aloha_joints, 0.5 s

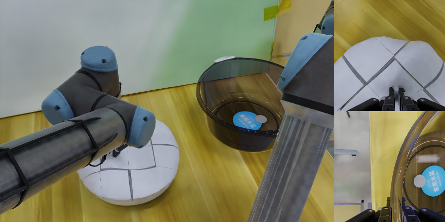R joints 48 -51 65 -96 -80 -42, 645 -643 125, 0 23 -97, 0 97 23, 14. L joints 47 -72 99 -116 -90 6, 511 6 137, 0 0 -100, 76 65 0, 9. Camera -98 16 858, 70 -18 -69, -25 -97 0
[0.819, -1.264, 1.728, -2.030, -1.572, 0.109, 0.10, 0.841, -0.886, 1.140, -1.671, -1.402, -0.741, 0.16]

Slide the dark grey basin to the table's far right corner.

[0.820, -1.285, 1.695, -1.978, -1.576, 0.110, 1.00, 0.837, -0.890, 1.090, -1.612, -1.405, -0.746, 1.00]
